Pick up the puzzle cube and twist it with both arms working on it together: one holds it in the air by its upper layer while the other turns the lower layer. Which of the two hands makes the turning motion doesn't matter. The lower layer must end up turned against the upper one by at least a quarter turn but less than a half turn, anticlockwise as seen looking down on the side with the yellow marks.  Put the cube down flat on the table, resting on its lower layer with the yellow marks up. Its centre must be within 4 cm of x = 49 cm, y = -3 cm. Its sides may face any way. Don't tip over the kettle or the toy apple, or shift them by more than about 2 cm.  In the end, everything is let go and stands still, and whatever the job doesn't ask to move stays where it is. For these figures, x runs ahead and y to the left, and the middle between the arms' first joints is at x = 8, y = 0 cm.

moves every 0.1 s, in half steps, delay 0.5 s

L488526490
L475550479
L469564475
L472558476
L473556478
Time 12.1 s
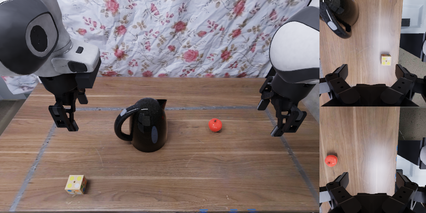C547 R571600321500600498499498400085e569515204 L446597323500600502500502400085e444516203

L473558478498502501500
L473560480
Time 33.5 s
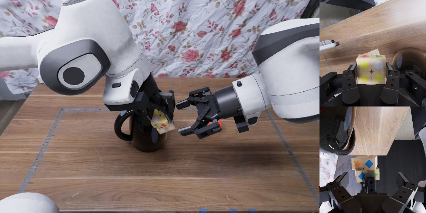C547 R510601325413549501499501400084e584511222 L500604329540592503411538526046e379543257

R573482501 L535566515495480515490
R546486498 L540534509500488511490
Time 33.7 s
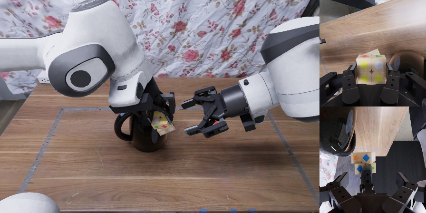C547 R516599325413550502499501400084e585511220 L502609330536593503408535518046e383539259

R538492499 L524534508497488510490
R549496501 L509550512495482510490
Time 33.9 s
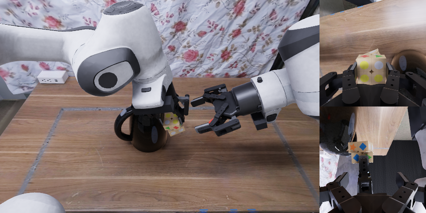C547 R520598324413549501499501400084e585512217 L508611331531595504406530514046e391532264

R573488502 L519574512495482515490
R547492500 L527540505497490510490
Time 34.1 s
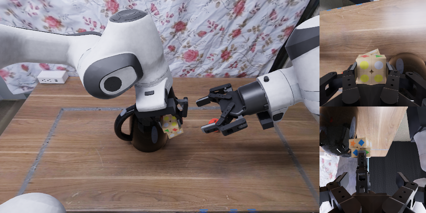C547 R526597325413550502499501400084e585512216 L509617333527596504404527507046e395529267

R540496500 L517538506497488510490e573478511
R551498500e491494516 L503556509495480510490e575482513
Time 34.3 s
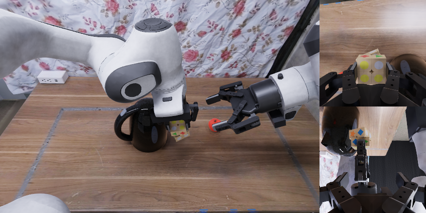C547 R531595324413549501499501400084e585513215 L514620333522597505403522503046e404524270

R575490502e490492519 L511578507495480515490
R547494500 L522542501497490510490
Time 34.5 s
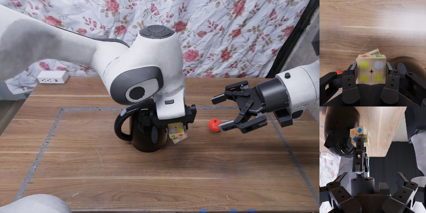C547 R537594325413550502499501400084e586513214 L514627334518598504402518496046e410522272

R539498501 L510540505498492507490
R549500501 L497558510496488508490
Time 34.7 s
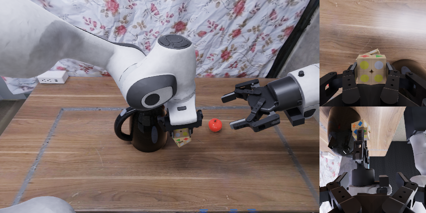C547 R541593324413549501499501400084e585513214 L517631334513599504401514492046e419519274

R571494501 L505576502497488510490
R549494499 L513548501498492505490
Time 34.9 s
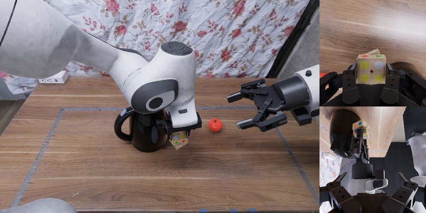C547 R547593324413550502499501400084e585512215 L516638335509600502402509484046e426518275

R513500501 L505536507
R498504501 L494536507
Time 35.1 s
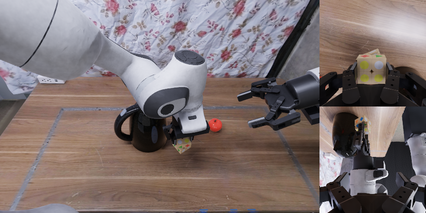C547 R552592324413549501499501400084e584512216 L519642335505600502402505481046e433518278

L500542500e484534542
R503502501 L506532498e480534539
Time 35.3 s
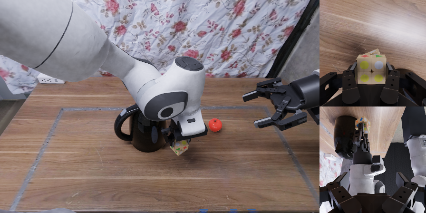C547 R558591324413550502499501400084e584512217 L518649335502600500403502476046e436519282

R503502501 L501524504
R503502501 L499518503
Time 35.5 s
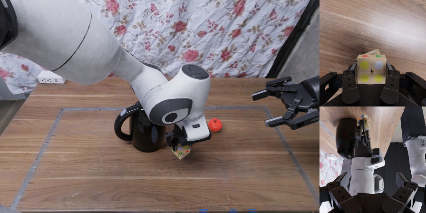C547 R562591324413549501499501400084e584511219 L520653336500600500403500474046e439522286

L502516499
L504516499e481526524
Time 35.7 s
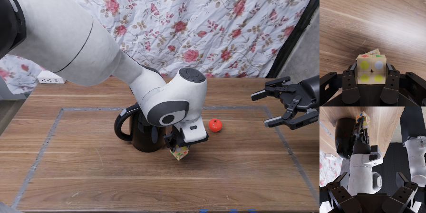C547 R561591324413549501499501400084e584511219 L519657336500600499403500474046e438524289

L502518499e474532529
L499518503
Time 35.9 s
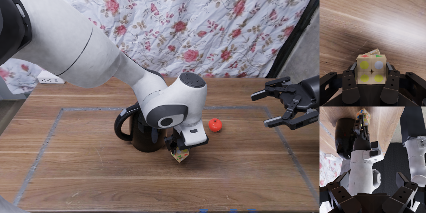C547 R561591324413550501499501400084e584511219 L520660336501600499403500474046e436527292

L498512501
L501504497
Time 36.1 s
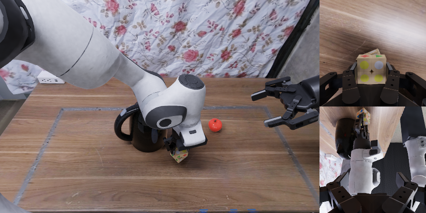C547 R561591324413550501499501400084e584511219 L519661336500600500403500474046e436528294

Le494508507
Le491508505
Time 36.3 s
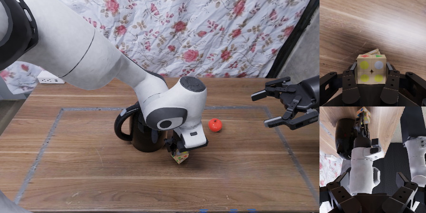C547 R562591324413550501499501400084e584511219 L520663336500600500403500474046e435530295

hold
hold
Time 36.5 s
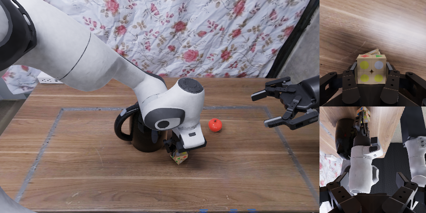C547 R562591324413550501499501400084e584511219 L519665336501600499403500474046e433533298

hold
hold
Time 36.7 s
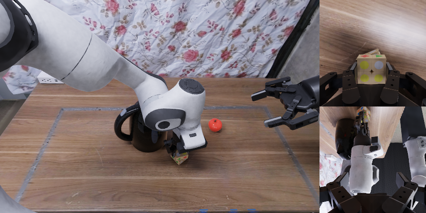C547 R562591324413550501499501400084e584511219 L520665336500600500403500474046e433533298

hold
L500500500500500500539
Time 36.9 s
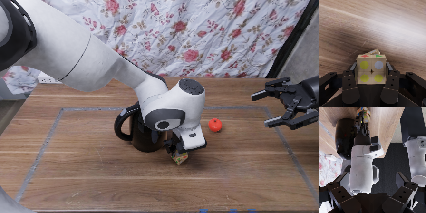C547 R562591324413550501499501400084e584511219 L519665336500600500404500474046e432533298

L500500500500500500539
L500500500500500500539
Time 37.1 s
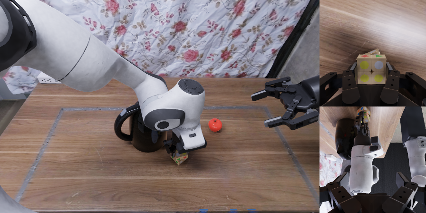C547 R562591324413550501499501400084e584511219 L519665336501600500404500474046e432533298

L500500500500500500531e482514509
L500452500500500500521e469492486
L500406500500500500512
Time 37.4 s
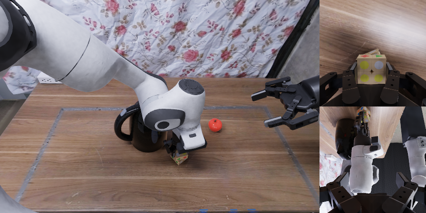C547 R562591324413550501499501400084e584511219 L519665336500600500404500474046e432533298

L494374502
L495382493
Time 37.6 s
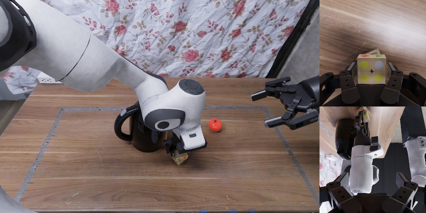C547 R562591324413550501499501400084e584511219 L520665336500600500403500474059e432533298

L497438493
L495484498
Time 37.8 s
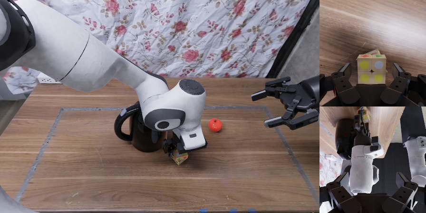C547 R562591324413550501499501400084e584511219 L520664336501600500404500474077e430533298

L498512494
L503504497
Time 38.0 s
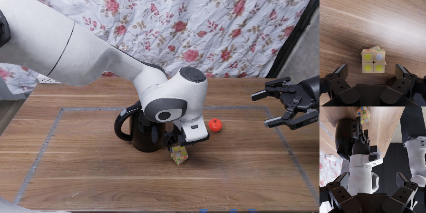C547 R562591324413550501499501400084e584511219 L520652337501600500404501473085e427530294

hold
hold
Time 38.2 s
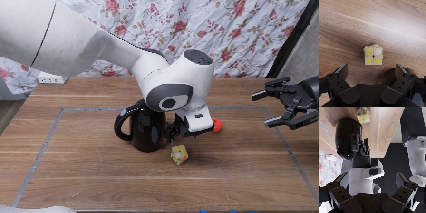C547 R562591324413550501499501400084e584511219 L520641337500600501404500474085e425526288

hold
hold
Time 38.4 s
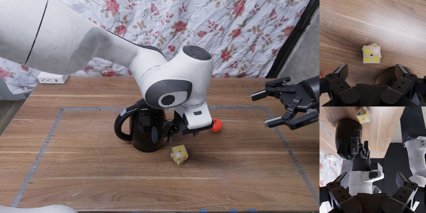C547 R562591324413550501499501400084e584511219 L519641336500600500404500474085e424525287

hold
hold
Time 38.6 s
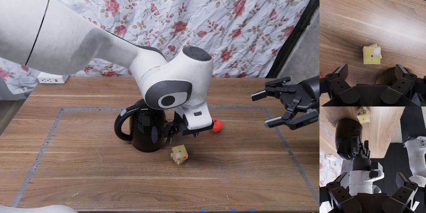C547 R562591324413550501499501400084e584511219 L519641336500600500404500474085e424526287

hold
hold
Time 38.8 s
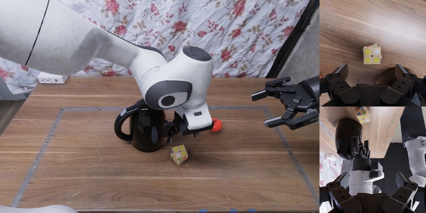C547 R562591324413550501499501400084e584511219 L519641336500600500403500474085e424526287

hold
hold
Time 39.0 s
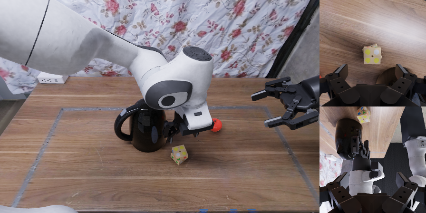C547 R562591324413550501499501400084e584511219 L519641336500600500403500474085e424526287

hold
hold
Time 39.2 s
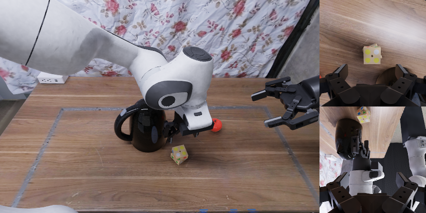C547 R562591324413550501499501400084e584511219 L519641336500600500403500474085e424525287

done
